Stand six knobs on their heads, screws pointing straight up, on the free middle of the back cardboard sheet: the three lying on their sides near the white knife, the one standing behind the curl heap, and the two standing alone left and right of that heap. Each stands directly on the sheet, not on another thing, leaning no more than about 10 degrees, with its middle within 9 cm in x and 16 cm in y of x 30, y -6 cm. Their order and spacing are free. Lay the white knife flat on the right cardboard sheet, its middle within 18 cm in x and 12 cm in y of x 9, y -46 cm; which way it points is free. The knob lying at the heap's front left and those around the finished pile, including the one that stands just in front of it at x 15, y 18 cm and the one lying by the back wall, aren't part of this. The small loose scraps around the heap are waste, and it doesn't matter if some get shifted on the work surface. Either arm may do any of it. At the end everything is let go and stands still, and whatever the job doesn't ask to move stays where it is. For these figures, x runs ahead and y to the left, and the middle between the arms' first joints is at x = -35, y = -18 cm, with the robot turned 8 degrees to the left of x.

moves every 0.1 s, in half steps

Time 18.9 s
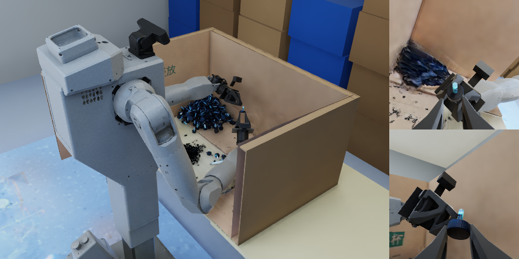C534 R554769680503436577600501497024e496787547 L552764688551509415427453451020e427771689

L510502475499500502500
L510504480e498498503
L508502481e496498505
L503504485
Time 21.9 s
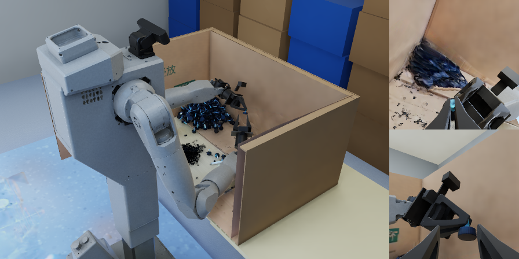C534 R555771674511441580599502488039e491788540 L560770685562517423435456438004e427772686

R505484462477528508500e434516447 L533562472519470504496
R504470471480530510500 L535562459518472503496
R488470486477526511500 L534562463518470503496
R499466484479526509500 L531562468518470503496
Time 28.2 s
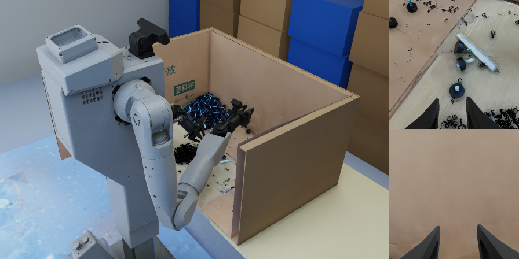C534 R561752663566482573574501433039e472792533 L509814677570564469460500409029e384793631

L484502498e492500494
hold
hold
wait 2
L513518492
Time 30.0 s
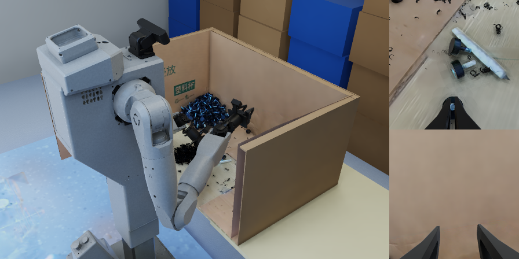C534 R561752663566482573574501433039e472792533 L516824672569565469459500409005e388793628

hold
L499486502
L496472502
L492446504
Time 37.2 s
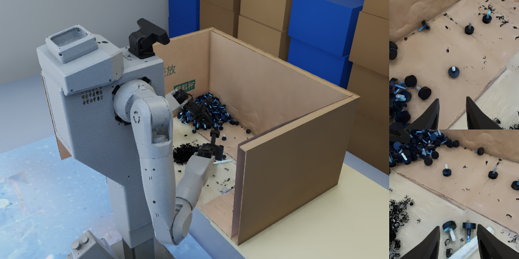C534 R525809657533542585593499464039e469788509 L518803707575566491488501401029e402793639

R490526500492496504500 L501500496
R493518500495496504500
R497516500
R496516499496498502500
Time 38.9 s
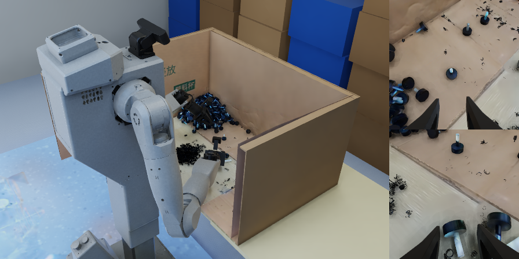C534 R526826667522549584597500475039e477789519 L519803706575565490487500401029e402793638

R503506520
R497506515
R499502509502500501474
R500496507502500501474
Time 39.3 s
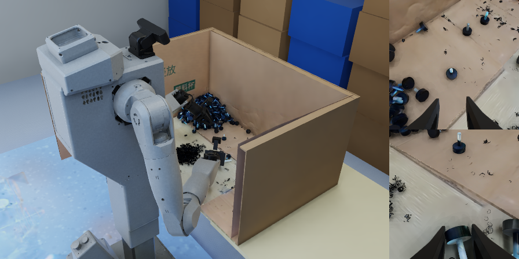C534 R525828668521549584597501475026e477790520 L519803706575565490487500401029e402793638

R501496506500500500486
R499496504500500500490
R499496504501500498490
R499496504500500500490
R500482500
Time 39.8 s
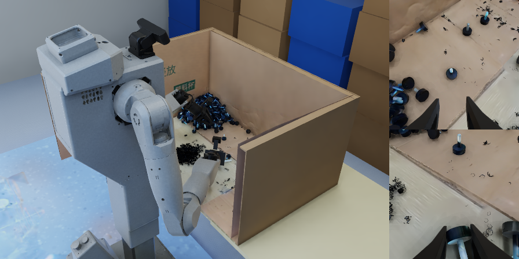C534 R525828669521550584597501475025e477790521 L519803706575565490487500401029e402793638

R497468498
R497442493
R497428488
R498454489
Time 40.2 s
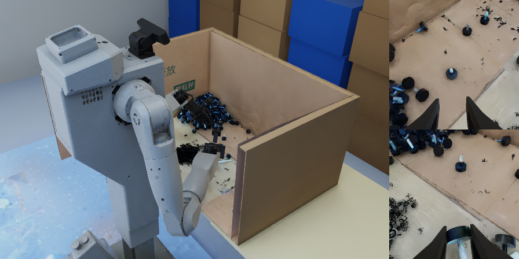C534 R525817669521549585597501476025e477790520 L519803706575565490487500401029e402793638

R500488490
R499510492
R497510493
R497508493
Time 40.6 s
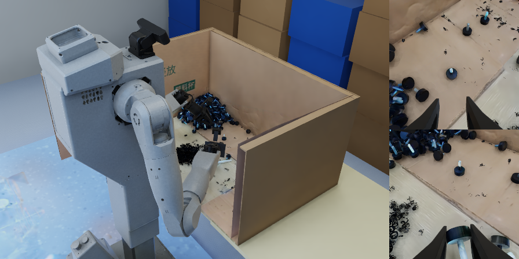C534 R525814668521548585597501476025e478789519 L519803706575565490487500401029e402793638

R496506495
R498504496
hold
hold
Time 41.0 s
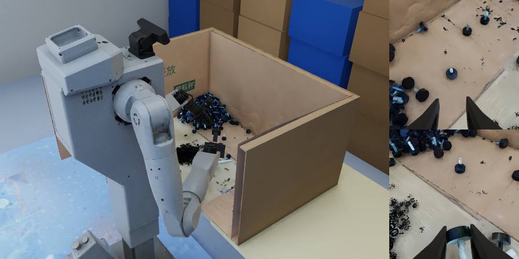C534 R525815668521549585597501476025e478789519 L519803706575565490487500401029e402793638

hold
R503498502501500498490e500500500
R505488511505496494490e501502506
R509476521507490487490e505502514
R513464534511484481490e508504523
R519452541513480475490e512504531
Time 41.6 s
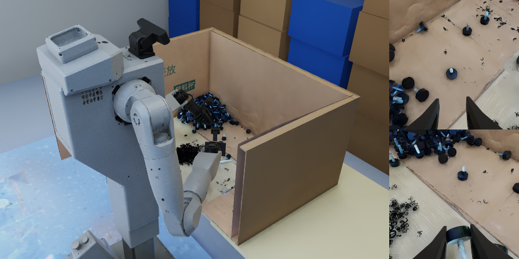C534 R526813671518544588598492484025e478789521 L519803706575565490487500401029e402793638

R518442550512476469490e512506541
R511444553510470465490e513506547
R507448552508466461490e515504551
R505458548503464458490e518504553
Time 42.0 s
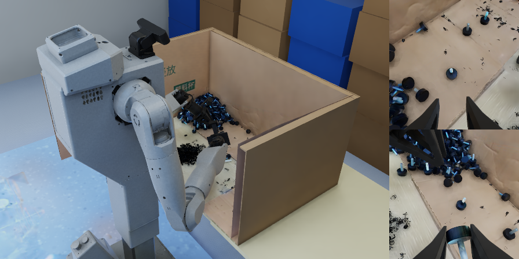C534 R527804679507536593594468506025e481790528 L519803706575565490487500401029e402793638

R505468541496462455490e520502554
R507480535490460456490e521500557
R512490528484462457490e519500558
R518502520478464455490e518498557
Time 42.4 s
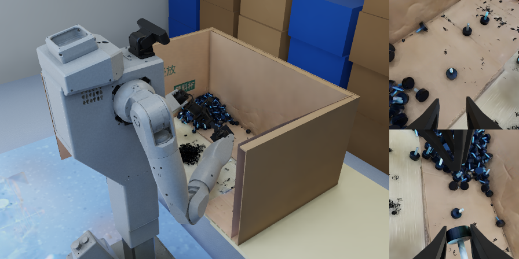C534 R528803683493546588574443536025e485790538 L519803706575565490487500401029e402793638

R522510511474466457490e517498555
R529514501472470460490e517496552
R538516495470474463490e515494548
R541516491470478466490e514494545
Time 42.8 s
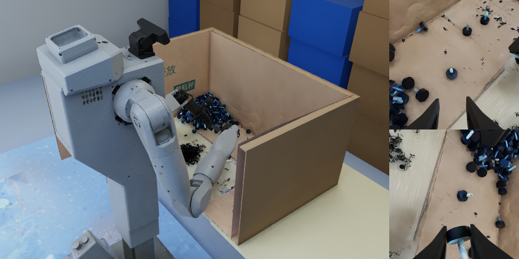C534 R533808681490565576549437560025e488790545 L519803706575565490487500401029e402793638

R539510491474484471490e512494538
R533506489478488476490e509496531
R526504492482492484490e507496525
R517500497490494490490e504498518
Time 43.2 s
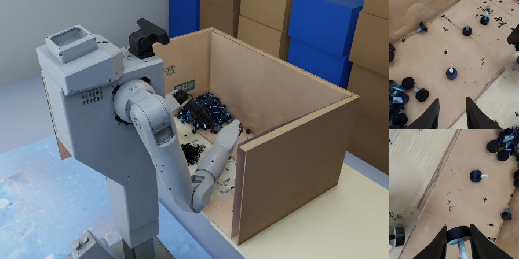C534 R540811678496578562533442575025e489789551 L519803706575565490487500401029e402793638

R508496503e502498511
R502496504
R501496506
R501496506
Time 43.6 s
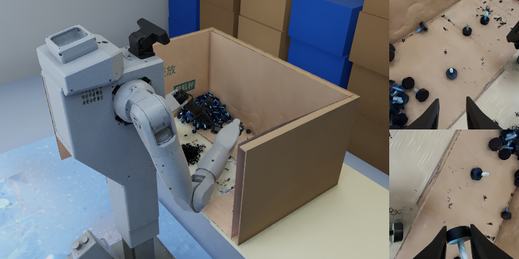C534 R541811678497579561531443576025e490789552 L519803706575565490487500401029e402793638

R499496504
R500496503
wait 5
R508504503490498490490 L471504499499494502500
R514508508480494480490 L442508495499490504500
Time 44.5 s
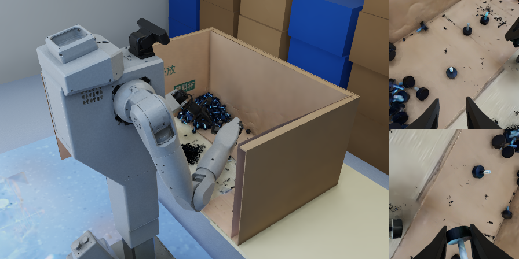C534 R541812678499582557527445579025e491788553 L516802706575565492489500401029e400793637

R513502512485494484490 L446512493499492504500
R520498510486494482490 L443516491498492506500
R525506506481494479490 L436512493500488507500
R515508506483494483490 L446504493502490504500
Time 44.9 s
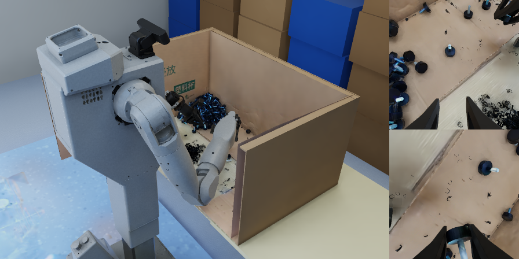C534 R543812681507588547515452586025e496786558 L505804705573568496495500400029e392794631

R519506508481496482490 L439514493499490504500
R525510506476494475490 L433516491498488506500e466496451
R514508508485494484490 L453508493499492504500e479496460
R515506506485494484490 L453510490499492504500
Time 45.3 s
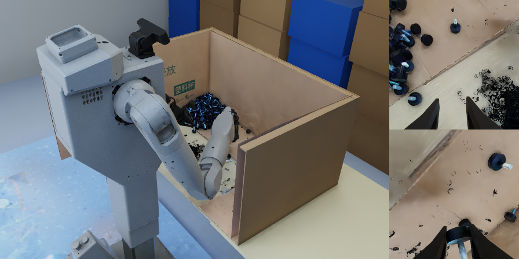C534 R546814682518591536506462592025e501783562 L493806705571571502502500400029e385793624

R522514504476494478490 L447508488498492503500
R517522507471490472490 L434508489499490504500
R519518508474490471490 L430516491498488506500
R514516508476490472490 L438514490498490506500
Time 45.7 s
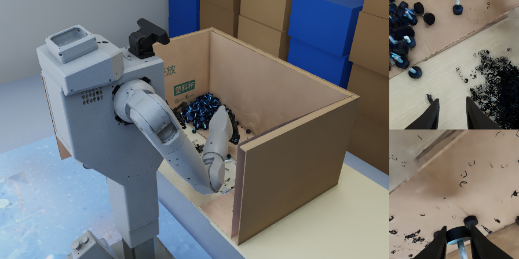C534 R550818683534592520494480598025e505780567 L482808703569573505508500400029e379791617

R510520507473492473490 L445508490498490506500
R508526503473492476490 L449508492499490504500
R505528504475492477490 L447508494499490504500
R503530502488496486490 L451508492499492504500
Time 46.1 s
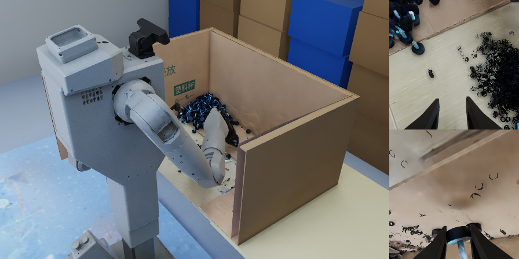C534 R551824683549587507487499599025e506778572 L472809702566575509514499401029e374789611

R502536501 L456506493499494504500
R504530498 L459506495500492503500
R502524494 L461506496500492503500
R498514496499500502517 L463506493498494503500
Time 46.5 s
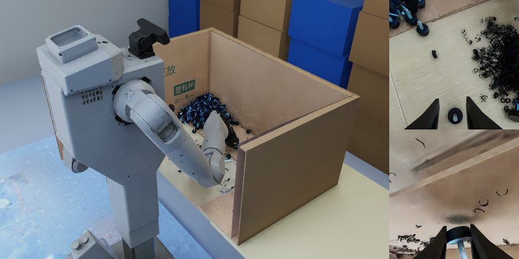C534 R552827683550587506487500599026e506778573 L464811701563576512519500402029e370787606

R497508498499500502517 L463506493498494503500
R497506498500500500512 L465504497500494503500
R497506498 L470504493499494502500
R491480499 L472504494
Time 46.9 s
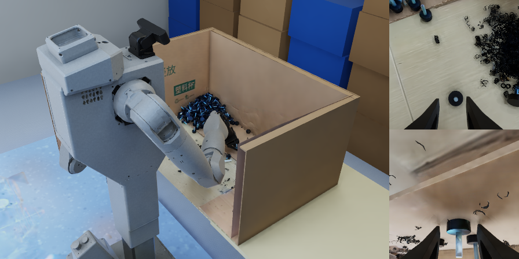C534 R552827683550587506487501599039e506778573 L458812700562577513522499402029e367786603

R488456496 L472502497500494503500e475490490
R491462499 L481502499e478492496
R494466501 L485504497
R495470496 L488502499
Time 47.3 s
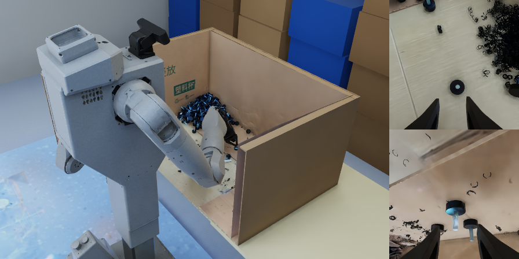C534 R549820684550587506487500599039e506778573 L454812700560578515524499403029e364784601

R494466498 L488500499
R494470498 L490500500500498500500
R498478496 L490500500
R500482497 L493500500
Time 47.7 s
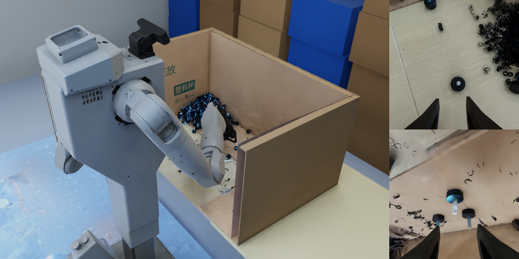C534 R547815684549587507486500599039e506778573 L453812700560578515525499403029e363784600

R502486497 L496500499e485496504
R505492496 L491500499500498500500e483494503
R505498496 L486502499500498503500
R505500496 L483502500500496503500
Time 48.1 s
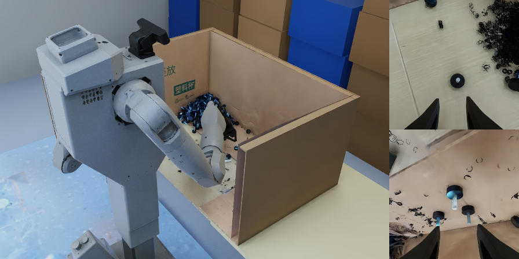C534 R547813684549587507486500599039e506778573 L451813699560578515526499403029e361783600

R504500495 L486500499
L490500500
L494500501
hold
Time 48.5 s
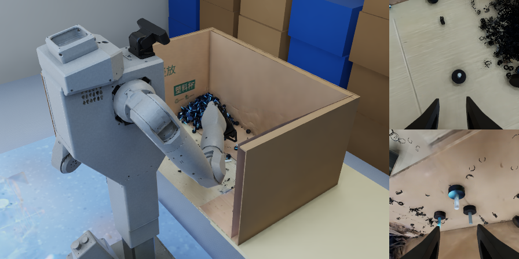C534 R548814683549587507486500599039e506778573 L450813699560579516526500404029e361783599

hold
L516518499
L535536496
L546550494
L549550501
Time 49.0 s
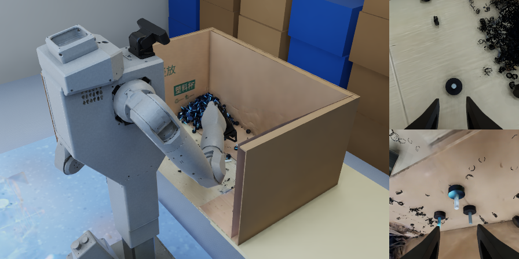C534 R548813683549587507486500599039e506778573 L455819698560579516527500404029e364784599

L533536506e513510517
L521526508e500506520
L513514507
L505510506
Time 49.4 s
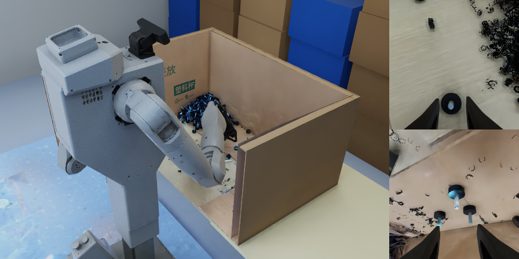C534 R548813683549587507486500599039e506778573 L459824699560579516527499404029e366785601

L504506505502500501471
L502502504502500501471
L502500501500500500485
hold
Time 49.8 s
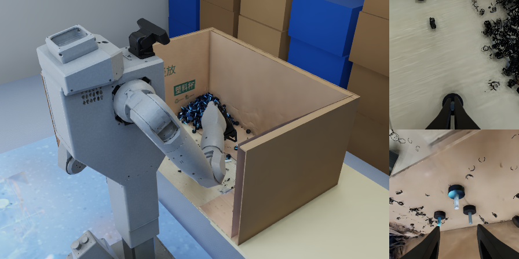C534 R548813683549587507486500599039e506778573 L460824700559579517527500404004e366785601

hold
hold
L499486502
L496470499
L491446499e474496516
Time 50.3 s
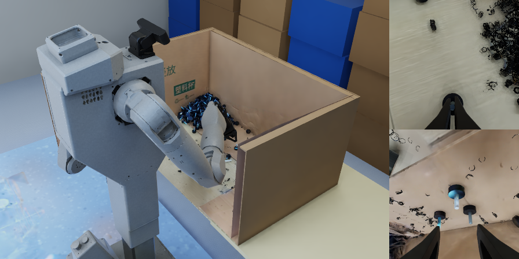C534 R548813683549587507486500599039e506778573 L459821700559579517528499404005e365785602

L487426498e470496518
L490450497
L494484498
L497502498
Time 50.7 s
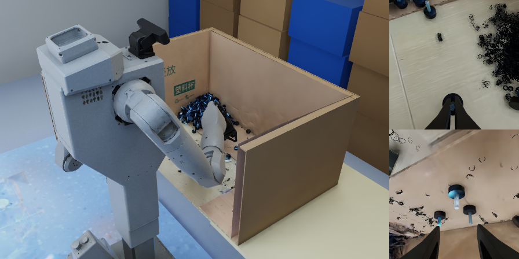C534 R548813683549587507486500599039e506778572 L458813700560578517527501404005e362785605

L497504498
L498502496
L500502497
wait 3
R503494492508508506500 L530500499500512500496
R507488483517516510500 L559500501500522500496
R508488481517516507500 L560496509502522501496
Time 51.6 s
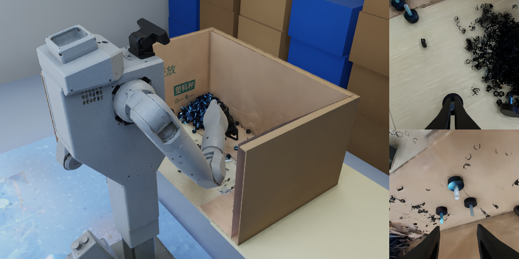C534 R550810682547588510493492599039e506778571 L465815697561579510518498402005e363786610

R501500478514514508500 L560488519504520501496
R496502482515514511500 L565492515503522500496e547522558
R498496482517516510500 L576498511503526500496e561524556
R502498487511510505500 L555492513502514497496
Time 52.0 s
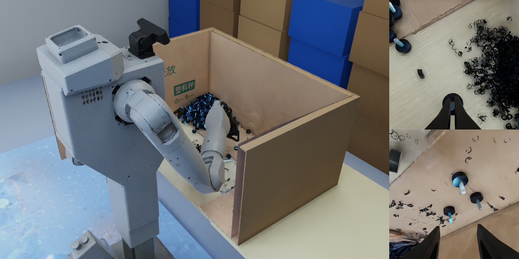C534 R551809679543589514504482598039e505780567 L477814700561579502504500400005e370790622

R501498486510510507500 L555490505500514497496
R499496484513512509500 L559496508500516500496
R501492481517516510500 L574496514503520500496e564514551
R501498486511510505500 L554488514504514498496e561512522
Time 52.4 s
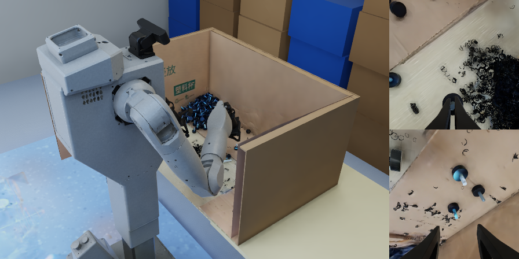C534 R552806676540590519513474596039e503782563 L488814700560580495492500400005e377792630

R498500486509510504500 L555488510502510497496
R498496486514512508500 L563494501498514499496
R501492481517516510500 L574500507500518500496
R503498485510510507500 L553488516504512498496e557504524
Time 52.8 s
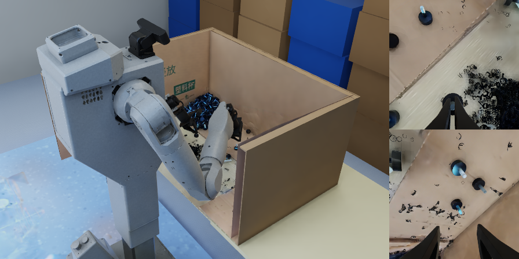C534 R553804673537590524522466591040e501784560 L500814699560579488482499402005e388793635

R499500487510510507500 L550488516503508500496e559502513
R497496488514512508500 L563494509501508498496
R501492481519516508500 L584496497498514499496
R497500488511510505500 L555488505501510498496
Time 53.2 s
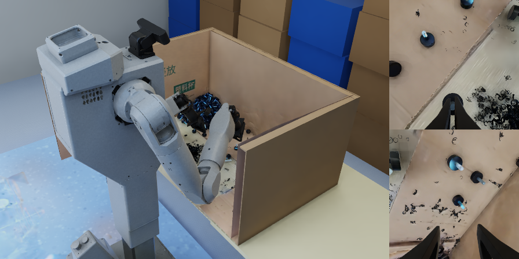C534 R554802671536589530531459586040e498785557 L511814700559580484475499403005e398793640

R497500488510510507500e496504482 L551488512501506498496
R501496486513512509500e494506481 L559494511501508498496e560494516
R507490480516516509500 L575500510500510500496e574490521
R505498484509512504500 L559488503500506497496
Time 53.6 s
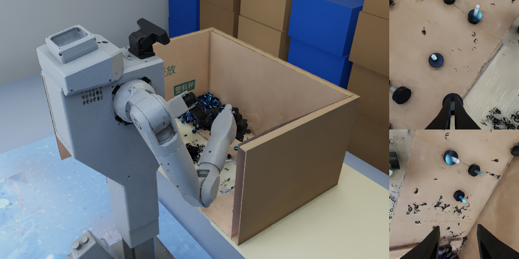C534 R556800668534588534541454579040e497786554 L522814702557580482471500404005e409792644

R497500488510510507500 L559484501500506497496
R497496488514512508500 L563492506
R503490482517516510500 L575498510501506498496
R498498489510510507500 L554488507
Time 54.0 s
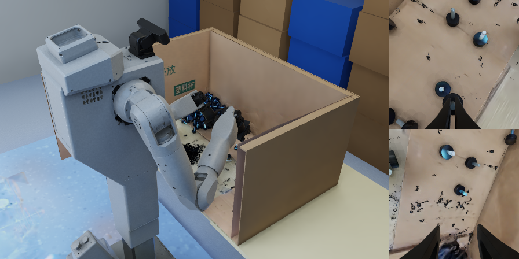C534 R557799664533586539549449571040e494787552 L533813702557580480467499406005e418790647

R491504499 L555488505
R489504505 L564494507
R492502504 L577500506500502500496
R495502504 L556490504
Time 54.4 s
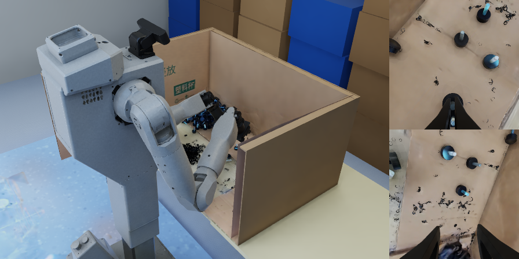C534 R557799664532586539550449570040e493788551 L544814702556580479466499406005e427787650

R496502502 L555496505
L561510507501498498496
L570526506e549476521
L554530500e533482519
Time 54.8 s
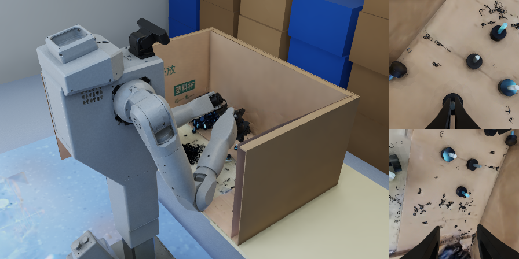C534 R556799664532586539551449570040e493788551 L556817703557580479466499406005e435784652

L532538503501500498496
L509538511
L498534506
L500518503
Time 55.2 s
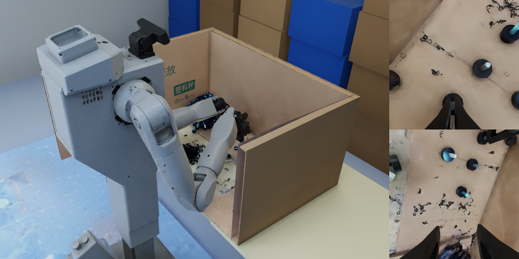C534 R556799664532586539551449570040e493788551 L558824703557580480467500406005e438782653

Re507498493 L502508501e490500517
Re507498493 L502504501500498500526e490500517
L495504506502500501526
R505498496 L494502515502498501520
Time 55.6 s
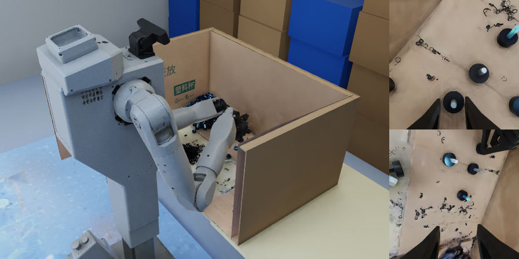C534 R555800665531586540551450570040e493788551 L559824702557579479466500406028e437783654

R505498496 L497500510
L500498507
L498498506
L499500504
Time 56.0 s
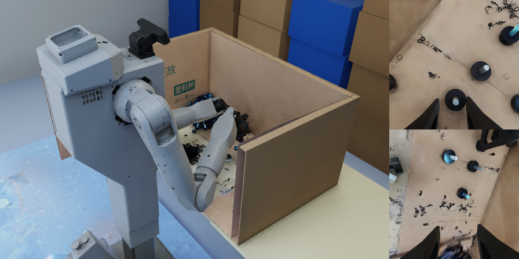C534 R555800665532586539551449570040e493788551 L559825702557579480467500406029e436783654

L494476505
L491456506
L493456507
L494462508
